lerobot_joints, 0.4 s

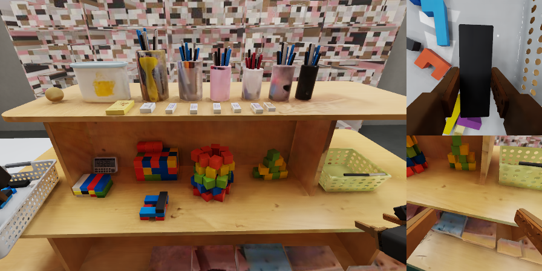R joints 138 -69 62 149 17 -108 -146, 437 -376 111, 85 24 -47, 26 -96 0, 72. L joints -73 21 62 -108 -100 68 -42, 528 604 74, 27 0 -96, 22 -97 6, 24. Base. Camera 132 -3 482, 89 3 -46, 2 -100 -1
{"right_j1.pos": 137.7, "right_j2.pos": -68.7, "right_j3.pos": 61.7, "right_j4.pos": 148.7, "right_j5.pos": 17.3, "right_j6.pos": -108.1, "right_j7.pos": -145.6, "right_grip.pos": 100, "left_j1.pos": -73.0, "left_j2.pos": 21.3, "left_j3.pos": 62.3, "left_j4.pos": -107.7, "left_j5.pos": -99.8, "left_j6.pos": 68.3, "left_j7.pos": -42.0, "left_grip.pos": 33, "forward.pos": 0.0, "left.pos": 0.0, "turn_left.pos": 0.0}

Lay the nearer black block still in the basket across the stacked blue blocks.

{"right_j1.pos": 137.7, "right_j2.pos": -68.7, "right_j3.pos": 61.7, "right_j4.pos": 148.7, "right_j5.pos": 17.3, "right_j6.pos": -108.1, "right_j7.pos": -145.6, "right_grip.pos": 100, "left_j1.pos": -74.9, "left_j2.pos": 23.8, "left_j3.pos": 60.9, "left_j4.pos": -106.8, "left_j5.pos": -102.6, "left_j6.pos": 70.1, "left_j7.pos": -42.0, "left_grip.pos": 26, "forward.pos": 0.0, "left.pos": 0.0, "turn_left.pos": 0.0}
